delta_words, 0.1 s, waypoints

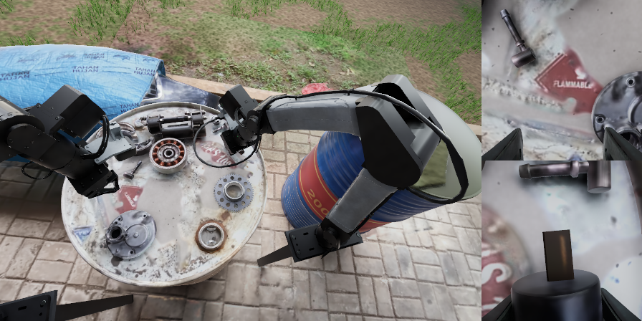R 50 581 385, -19 93 30, 84 0 54, 47. L -248 501 209, 15 98 11, 71 -3 -71, 54. Camera 613, 11 87 49, 99 -12 0

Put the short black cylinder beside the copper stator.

R left 10 up 50 tipaway 2 tipleft 1 close 46 L near 10 tipaway 2 ccw 11 open 1
